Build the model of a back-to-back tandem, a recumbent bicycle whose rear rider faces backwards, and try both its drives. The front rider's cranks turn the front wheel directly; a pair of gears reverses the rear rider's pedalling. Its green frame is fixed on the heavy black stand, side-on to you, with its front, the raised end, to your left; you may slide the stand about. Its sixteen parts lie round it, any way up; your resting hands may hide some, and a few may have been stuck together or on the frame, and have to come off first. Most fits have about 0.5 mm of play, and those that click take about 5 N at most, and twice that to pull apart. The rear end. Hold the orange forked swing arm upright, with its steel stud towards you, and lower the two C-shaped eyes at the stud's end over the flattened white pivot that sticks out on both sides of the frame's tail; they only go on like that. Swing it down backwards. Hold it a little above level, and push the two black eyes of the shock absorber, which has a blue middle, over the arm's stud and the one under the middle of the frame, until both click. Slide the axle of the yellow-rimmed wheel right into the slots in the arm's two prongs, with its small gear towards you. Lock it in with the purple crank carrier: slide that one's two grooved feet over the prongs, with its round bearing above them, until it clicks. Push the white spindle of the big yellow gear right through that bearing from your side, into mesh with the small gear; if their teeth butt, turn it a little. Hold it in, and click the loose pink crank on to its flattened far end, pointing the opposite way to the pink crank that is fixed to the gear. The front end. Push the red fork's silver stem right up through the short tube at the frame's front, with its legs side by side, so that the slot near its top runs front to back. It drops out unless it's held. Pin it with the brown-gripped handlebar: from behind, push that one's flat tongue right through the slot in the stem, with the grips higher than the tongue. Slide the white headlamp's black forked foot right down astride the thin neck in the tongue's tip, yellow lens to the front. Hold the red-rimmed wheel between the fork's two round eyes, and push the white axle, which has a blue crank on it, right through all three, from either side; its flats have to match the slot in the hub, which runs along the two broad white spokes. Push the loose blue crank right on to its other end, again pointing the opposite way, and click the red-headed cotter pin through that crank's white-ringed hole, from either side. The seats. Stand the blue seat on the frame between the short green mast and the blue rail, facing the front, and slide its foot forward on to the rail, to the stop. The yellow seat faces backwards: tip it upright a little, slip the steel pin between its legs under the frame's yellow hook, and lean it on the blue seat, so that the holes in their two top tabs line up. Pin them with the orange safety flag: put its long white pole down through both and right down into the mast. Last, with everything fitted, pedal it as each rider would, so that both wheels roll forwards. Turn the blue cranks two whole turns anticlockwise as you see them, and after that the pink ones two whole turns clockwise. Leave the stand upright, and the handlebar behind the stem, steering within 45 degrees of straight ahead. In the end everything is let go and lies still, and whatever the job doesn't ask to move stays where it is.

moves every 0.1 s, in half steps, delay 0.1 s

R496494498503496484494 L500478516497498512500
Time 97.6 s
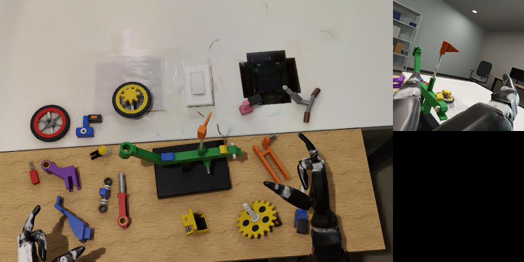C569 R543727323416468545554468578097e573769228 L437735292573475563433461563095e437766191

R492484495509492471494 L505460529494498524500
R490480495512492463495 L507438535499498532500
R488480495514492461500 L507432535501496534500
R486480495514490461500 L513432537503496536500
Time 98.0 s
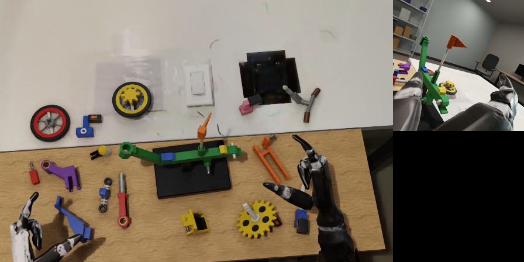C569 R542727322411482541545456578091e579767230 L436729298574490567437454562095e432766196

R482482494514490461500 L517432538505498537500
R478482494515490463494 L520438542509500535500
R476484494515488463494 L524444548509502535500
R473486491515488463495e553472539 L520446546507504535500
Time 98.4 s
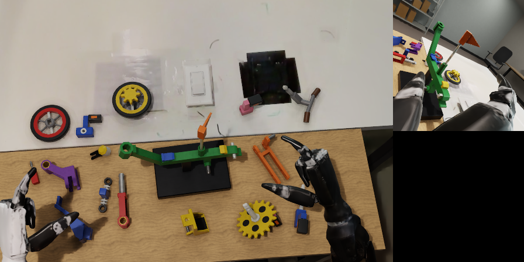C569 R537725321406505534524439576084e589764236 L438716307571508570450436558095e421763210

R471486491515490463500e550470541 L516444540509504535500
R467490491516490461500 L507442529511502535500
R465492491517488463500 L504444524509504535500
R459492490519488466492 L503466514504502520500
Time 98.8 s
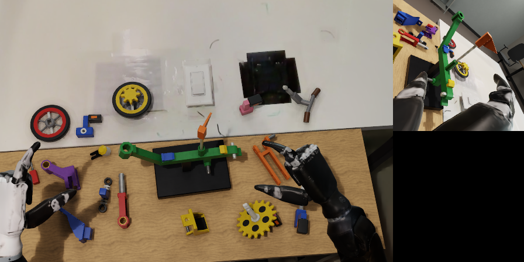C569 R531725319408526529502429571080e595760242 L439705314568520570467423554095e412758221

R455494490519488466492 L504488504501502508500
R447496487521486466494 L506504499
R443498489521488468500 L506508499e512508501
R435500488521488468495 L506508499e514510501
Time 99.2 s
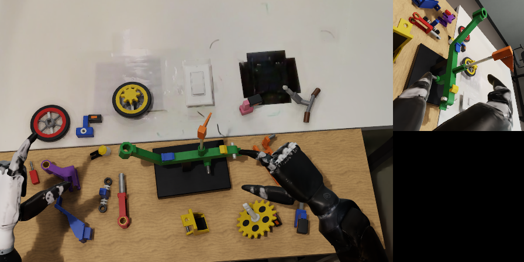C569 R521728317415545527479424561068e596757250 L439702315567523570471421554095e409755225

R429498485523486470500e488480559 L504506498
R427498487523486472494e484480559 L504506498
R427502487525486472495 L504504498
R450496493516492483500
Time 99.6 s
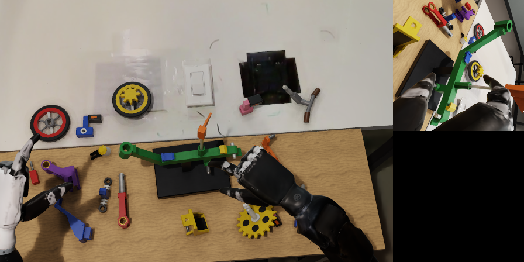C569 R510731315423558528460423550061e594754258 L440702315568523570471421554095e410755225

R447496489515492485500
R437506486520492478500
R445500487515490485500
R443498487517490486491e470486539
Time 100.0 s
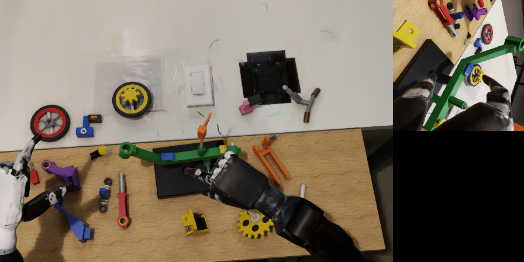C569 R499734313430565530447425539059e588754264 L440703315568523570471421554095e410756225

R437510488522492478491e464484543
R451506489516494483500 Le512506505
R449506489516494483496 Le512508505
R441516490522494476500
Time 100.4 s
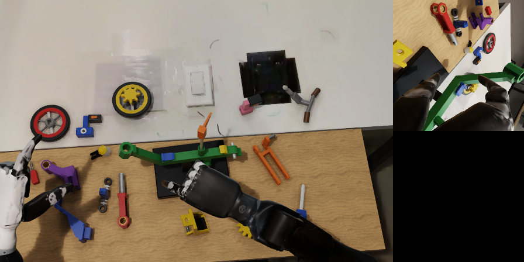C569 R489736310437569535436428528048e581752270 L440703315568523570471421554095e411756226

R455508490514494483500
R455508488516494483500
R449520491522494476500e461482532
R445532489525494472500e458476538
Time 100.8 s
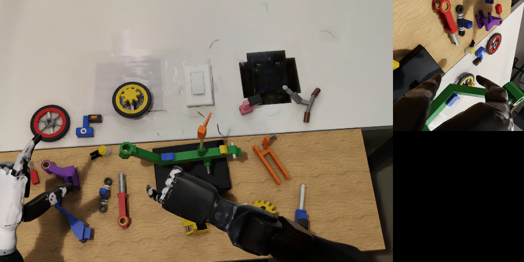C569 R479742308449574544424437517045e573751275 L440703315568523570471421554095e411756226

R443528489525494472500
R450530493525494472500
R454532496525494472500
R460538496523494470500
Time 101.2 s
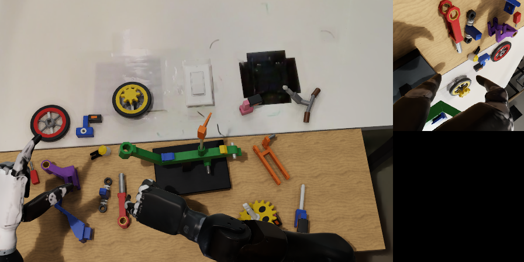C569 R471749307461575554413450506045e566748279 L440703315568523570471421554095e412757226

R462538498523494470500e457468534
R466538501523494470500e458462538 Le510506505
R471534509525494470500 Le510506505
R481514508516498481500
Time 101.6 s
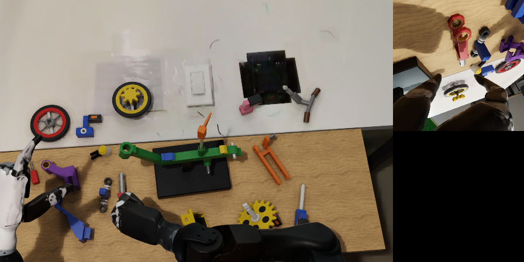C569 R465760306475573563405470496045e558744283 L440703314568524570471421555095e412757226

R483512506512498483500
R485518509514496481500e472468523
R485520509514496481500e473464526
R489506509511498489500
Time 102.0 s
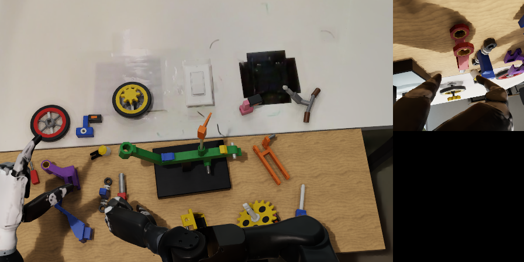C569 R462766307483570569402484492045e552741286 L440703314568523570471422555095e413757226

R491502509509498491500
R493506509507498491500
R495506510509500489500
R493506507509500489500e480470518
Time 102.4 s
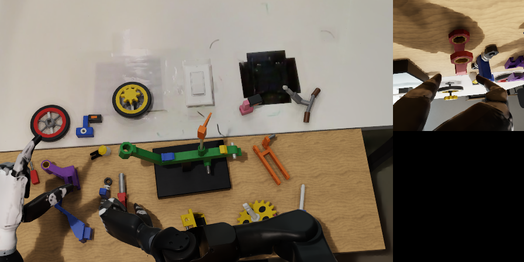C569 R460768308487568572401491490045e549738288 L440703314568523570471422555095e413757226

R491506505507498491500e480468520
R493500511509498491500
R495498510507498495500
R497496506
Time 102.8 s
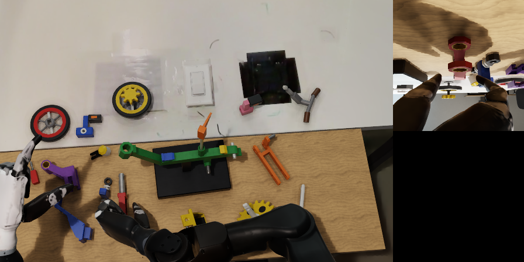C569 R459770309491565575401499489045e546734290 L440703314568523570471422555095e413757226

R500494504
R502494504
R502496504
R500496504
R500496504
hold
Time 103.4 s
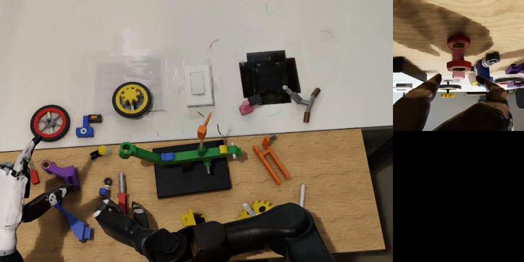C569 R459770309491564576401499488045e545734290 L440703314568523570471422555095e413757226

hold
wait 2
R499510510
R498516520500502498500
R500518520
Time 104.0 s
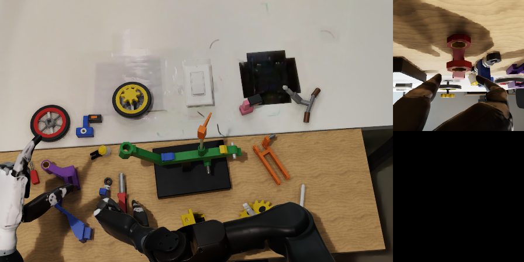C569 R459772312492565576401501489044e545733290 L440703314568523570471422555095e413757226

R499514516
R497512510
R497510510
R497510510e496492504
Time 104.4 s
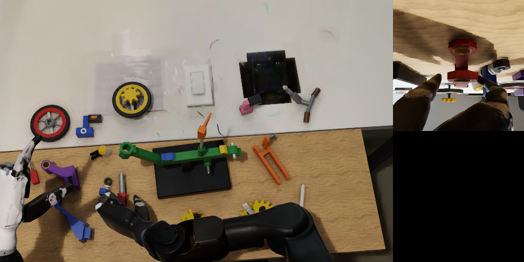C569 R459774314493565576401501490044e545733290 L440703314568523570471422555095e413757226

R497510510e495492506
R497506512
R497502510
R498502504500500500460
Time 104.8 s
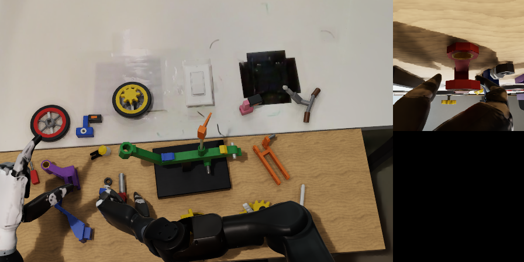C569 R459776316493564576401501490044e544732291 L440703314568523570471422555095e413757226

R498500500500500502460
R498500498500500502490
R498500498500500502490
R498500498498500500490
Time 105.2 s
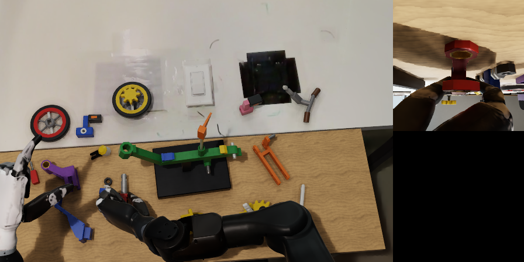C569 R459776317493564576401501490016e544732291 L440703314568523570471422555095e413757226

hold
hold
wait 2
R500472500
R500444500
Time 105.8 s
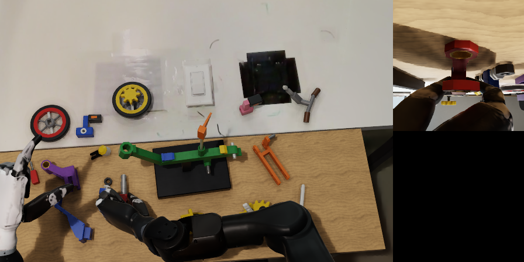C569 R459776316493566575401502489016e544731291 L440703314568523570471422555095e413757226

R500430496489500509490
R503432494476502516490
R514444497471506513490
R518450496469508513490
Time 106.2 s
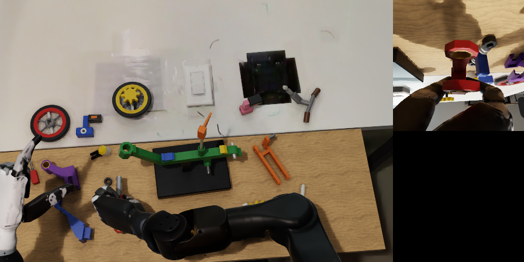C569 R458764312488576564401492491016e547728294 L440703314568523570471422555095e413757226

R521454492469506513490
R523460490469506513490e533480515
R525466492467506511490e535480515
R525464494469508511490
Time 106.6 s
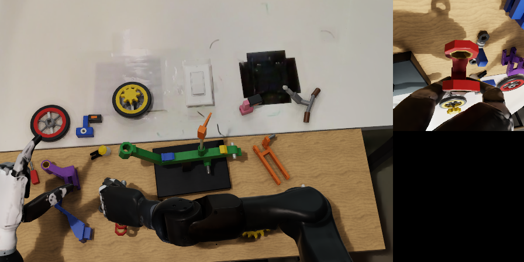C569 R462757309483589543402483498016e552725297 L440703314568523570471422555095e413757226

R523466494469508513490
R523474490467508513490
R525480490465508511490
R527484488463508511490
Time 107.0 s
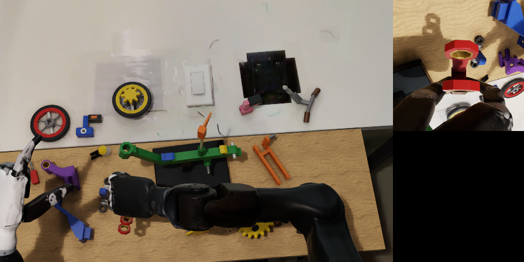C569 R465751306478594525403475506016e557724297 L440703314568523570471422555095e413757226

R525484488465508511490
R525486488465508511490
R525486486463508511490 Le510504505
R525488488463510511490 Le510504505
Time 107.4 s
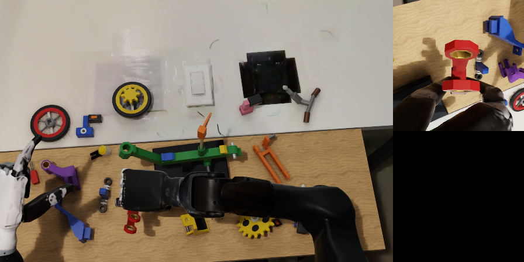C569 R469747303471596500406471517016e562726297 L440703314568524570471422555095e413757226

R525488490465510511490
R525490488465508511490
R525490488463508511490
R523490488463510511490
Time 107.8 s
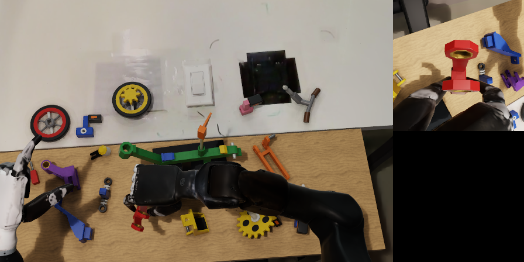C569 R472743300462590478409469529016e567730294 L440703314568523570471422555095e414758226

R523490490463510511490
R523490490463508511490
R521490492463508511490
R521490492463510511490
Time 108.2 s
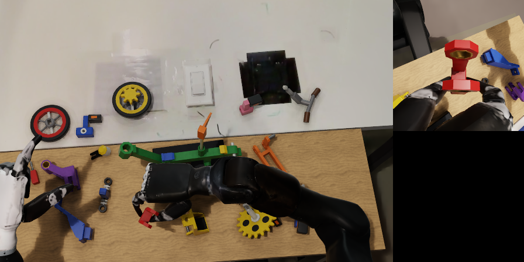C569 R476739297453578458414470541016e571734291 L440703314568523570471421555095e414758227

R521490492463510511490
R521488492463508511490
R521488494463508511490
R520486496463508511490
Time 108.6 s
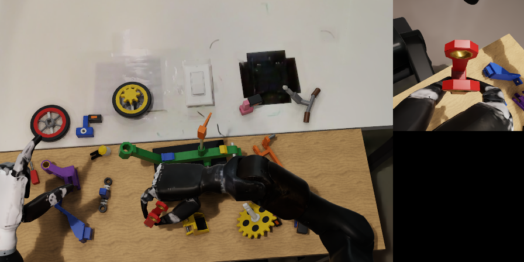C569 R479735295445561443418476552016e574738287 L440703314568523570471421555095e414758227

R514496497477506506490
R512498499482506504490
R512490497477504506490
R512490497477504508490
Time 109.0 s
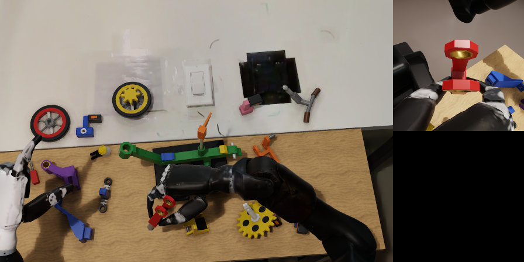C569 R481733295440547435422481560016e575742284 L440703314568523570471421555095e414758227

R508498499486502505490
R508498499486504503490
R510492499482504504490
R510490499479504506490
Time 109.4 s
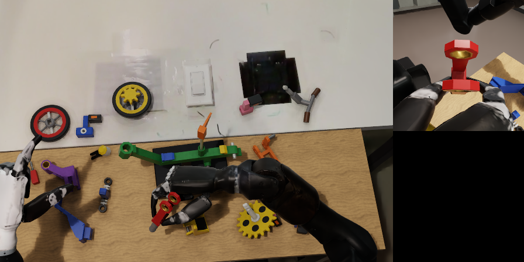C569 R483731295436535432424487564016e576744282 L440703314568523570471421555095e414758227

R510492499483502506490
R506496499490502503490
hold
hold
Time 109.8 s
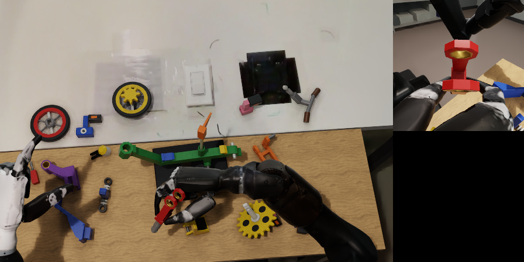C569 R484730295434528430426490566016e577745280 L440703314568523570471421555095e414758227

hold
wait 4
R506492499486502505490
R512482499471504509490
R514482501465506511490
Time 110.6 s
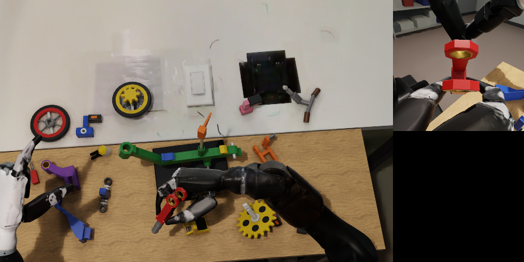C569 R486728295432519429427495568016e577747278 L440703314568523570471421555095e414758227

R514484503465506511490
R514484503463506511490e516510483
R514484503463506511490e521506486
R514488505465506509490
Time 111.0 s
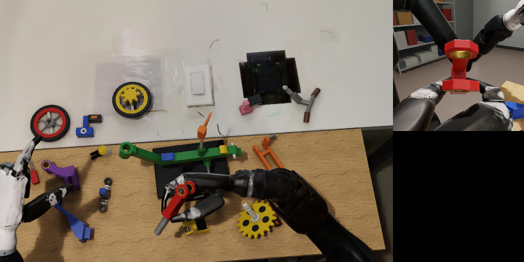C569 R488723295430496429429505570016e578749275 L440703314568523570471421555095e414758227

R515490507465504509490
R513488507463504511490e519504488
R511486509463506511490e523500490
R511492507465502505490
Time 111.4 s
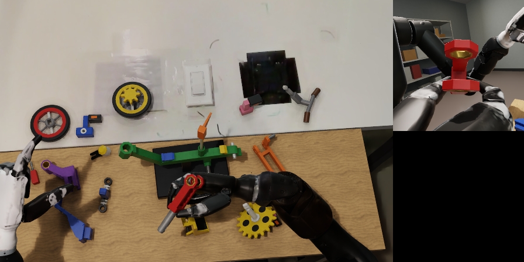C569 R491719297430469436429520568016e581751272 L440703314568523570471421555095e414758227

R513492507465502507490
R513490509465502509490
R511492509463502507490e528490499
R509494509463500507490e528490499 L517510494497514492490
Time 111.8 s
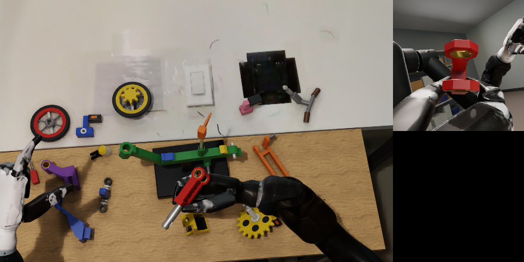C569 R493716299432448448428533561016e585751270 L440703314568523570471421555095e414758226

R511494507467500507490 L533522487496526484490
R511492509467500507490 L543528486492528477488
R509494507465498509490e516496496 L547528486488528473492
R507496509465496509490e516494500 L558524483489528471489
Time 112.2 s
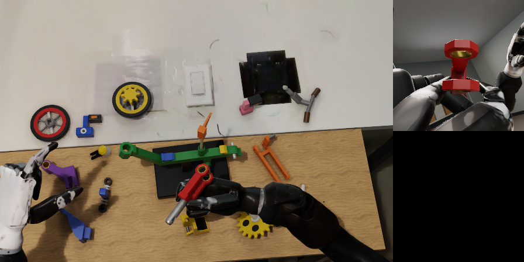C569 R496713301437432463424542550016e588751269 L447706312582514555471427562079e418760226

R507496509465496507490 L564522482486526473493
R507492509469496507490 L570518478486524477488
R506496505471496507490 L571512476488522479490
R504498504477498506490e519484508 L562508478490520483500
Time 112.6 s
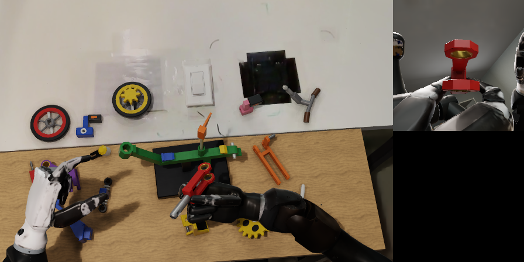C569 R497712302442421478420548537016e590750268 L460709308592504540471437572061e425764225

R504496502477496506490e525478514 L562502480488518481500
R502498502476494504490 L568498480486518479500
R503490508482498504490 L560496482490518483500
R501492506479496506490e513484513 L561494490486516481500
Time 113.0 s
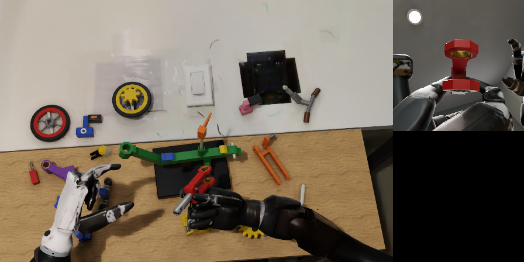C569 R498712302447416490417550525016e592749269 L472709305596495528473447580061e433767226

R503492506475496510490e515480515 L564492498484514478500
R502494502484496504490 L561490496488514481500
R502492504486496505490 L551490497489512485500
R501492506485496507490 L542494500491510489500
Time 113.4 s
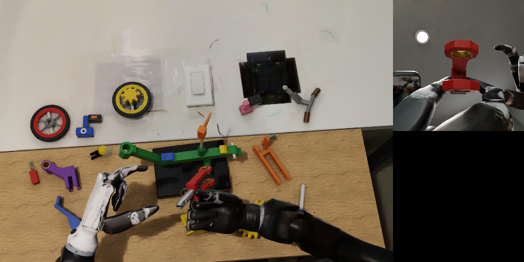C569 R499710304452412503413547515016e594747270 L482709305597487522474459588061e442768227

R500494504485496507490e510476521 L538494500493510491500
R500496502487496505490e514472523 L532494499495508493500e537502510
R500494498494496501490 L526494498495506493500e535502507
R502492504 L516494500497502494500
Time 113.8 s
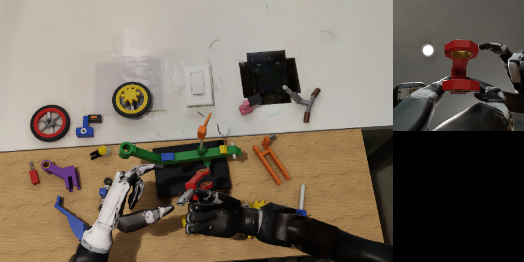C569 R498710304455411510412546507016e595745272 L489708305597482517477465591061e447769229

R502492504487498505490 L506498501
R503488508477494512490e503488512
R504490504483494510490e505486514
R500492504485494507490
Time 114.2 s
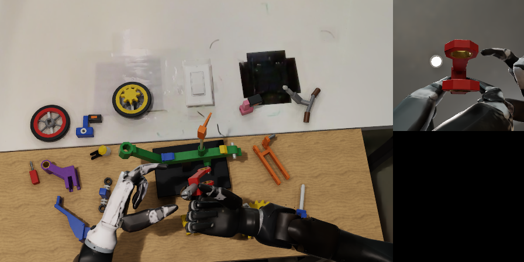C569 R499709305460410519409541501016e595744273 L489708305597481518477465591061e449769230

R503488508479494510490
R501488506481494510490 Le516500500
R500494502491498505490 Le516500500
hold
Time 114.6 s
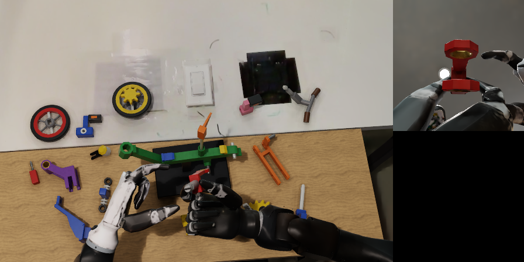C569 R500707306464411529407535492016e595743274 L490708305597481517477465591061e450769230

Re501492506
Re501492508
hold
hold
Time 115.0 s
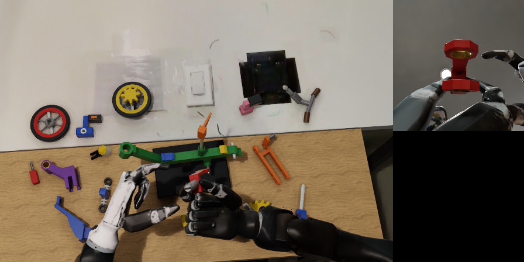C569 R500707306465411529406535492016e595743274 L490708305597481517477465591061e451769230

hold
hold
hold
hold
